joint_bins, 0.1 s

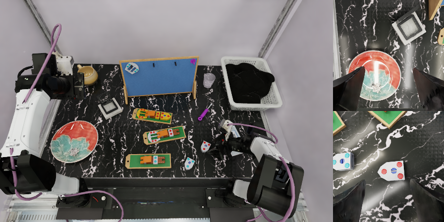R joints -22 75 30 -37 -59 -70, 215 -253 62, 39 77 -50, 84 -52 -15, 70. L joints 7 85 88 -55 4 5, 356 340 251, 62 1 -78, 1 -100 0, 77. Camera -124 -21 889, 54 -2 -84, 0 -100 2

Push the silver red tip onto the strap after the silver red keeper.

138 129 135 124 146 157 196 128 128 128 128 128 128 236
